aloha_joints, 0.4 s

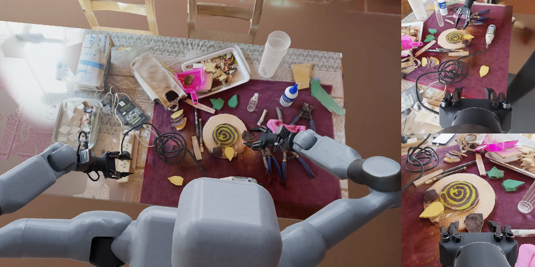R joints 25 34 -108 86 65 8 -23, 474 -181 16, 24 62 -75, 93 -36 -1, 68. L joints 45 18 26 -120 -44 -6 35, 259 279 169, 17 -62 -76, -97 -26 0, 55. Camera 21 7 1380, 31 2 -95, 10 -99 2
[0.789, 0.318, 0.453, -2.096, -0.775, -0.100, 0.615, 0.62, 0.438, 0.600, -1.888, 1.499, 1.143, 0.134, -0.398, 0.76]

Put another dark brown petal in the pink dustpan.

[0.789, 0.318, 0.453, -2.096, -0.775, -0.100, 0.615, 0.62, 0.429, 0.605, -1.886, 1.485, 1.148, 0.148, -0.407, 0.04]
